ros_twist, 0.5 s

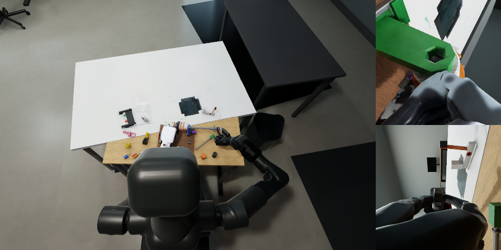R 496 -255 95, 93 37 -1, -2 0 -100, 11, tips -22 110 162, -23 143 179, -27 98 112, -46 102 113, -63 103 107. L 513 -14 94, 56 -71 -43, 50 -12 86, 53, tips 47 101 159, 49 175 163, 42 111 102, 62 113 95, 77 117 89. Camera -27 -37 1125, 47 -3 -88, -4 -100 2

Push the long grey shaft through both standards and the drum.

right_twist: {linear: {x: 0.010, y: -0.035, z: -0.001}, angular: {x: -0.04, y: 0.00, z: -0.11}}
right_gripper: {position: 0.000}
right_thumb: {thumb_x: 0.000, thumb_y: 0.000, thumb_z: 0.000}
right_index: {index_x: 0.000, index_y: 0.000, index_z: 0.000}
right_middle: {middle_x: 0.000, middle_y: 0.000, middle_z: 0.000}
right_ring: {ring_x: 0.000, ring_y: 0.000, ring_z: 0.000}
right_little: {little_x: 0.000, little_y: 0.000, little_z: 0.000}
left_twist: {linear: {x: 0.002, y: 0.003, z: -0.001}, angular: {x: 0.00, y: 0.00, z: 0.02}}
left_gripper: {position: 0.004}
left_thumb: {thumb_x: 0.000, thumb_y: 0.000, thumb_z: 0.000}
left_index: {index_x: 0.000, index_y: 0.000, index_z: 0.000}
left_middle: {middle_x: 0.000, middle_y: 0.000, middle_z: 0.000}
left_ring: {ring_x: 0.000, ring_y: 0.000, ring_z: 0.000}
left_little: {little_x: 0.000, little_y: 0.000, little_z: 0.000}
